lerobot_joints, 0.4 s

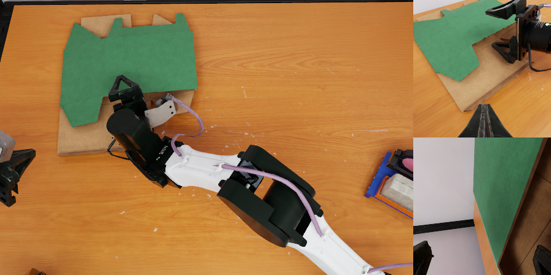R joints 56 146 100 25 35 102, 438 189 64, 90 33 -28, -26 -9 -96, 87. L joints 41 63 39 -40 57 59, 259 339 153, 72 -48 -50, -54 -84 2, 0. Camera -7 -6 850, 40 2 -92, 0 -100 -2
{"right_j1.pos": 56.3, "right_j2.pos": 145.6, "right_j3.pos": 100.5, "right_j4.pos": 25.4, "right_j5.pos": 34.7, "right_j6.pos": 102.1, "right_grip.pos": 93, "left_j1.pos": 40.8, "left_j2.pos": 62.8, "left_j3.pos": 38.8, "left_j4.pos": -40.4, "left_j5.pos": 56.7, "left_j6.pos": 59.0, "left_grip.pos": 0}

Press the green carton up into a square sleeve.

{"right_j1.pos": 54.7, "right_j2.pos": 148.4, "right_j3.pos": 106.1, "right_j4.pos": 22.8, "right_j5.pos": 33.2, "right_j6.pos": 101.4, "right_grip.pos": 94, "left_j1.pos": 40.8, "left_j2.pos": 62.7, "left_j3.pos": 38.8, "left_j4.pos": -40.3, "left_j5.pos": 56.8, "left_j6.pos": 59.1, "left_grip.pos": 0}
